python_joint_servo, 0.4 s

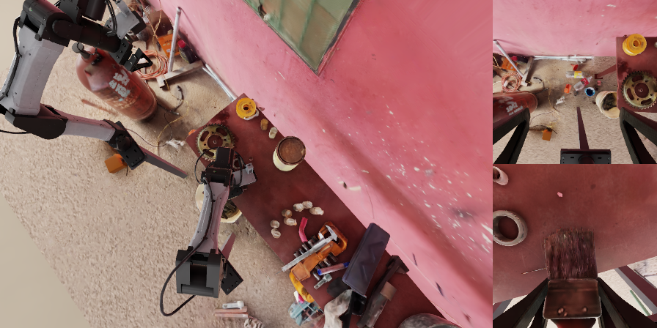R joints 44 98 67 -59 9 60, 236 -120 68, 11 -9 -99, -28 -96 6, 47. L joints 14 76 99 -84 6 11, 272 356 311, 48 1 -88, 2 -100 0, 98. Camera 225 -215 946, 12 14 -98, 77 -64 0
right.servo_j([0.760, 1.703, 1.176, -1.024, 0.150, 1.042])
right.gripper.move(0.047)
left.servo_j([0.240, 1.334, 1.725, -1.470, 0.103, 0.194])
left.gripper.move(0.098)

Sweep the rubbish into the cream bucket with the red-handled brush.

right.servo_j([0.969, 1.573, 1.036, -1.042, 0.159, 1.278])
right.gripper.move(0.004)
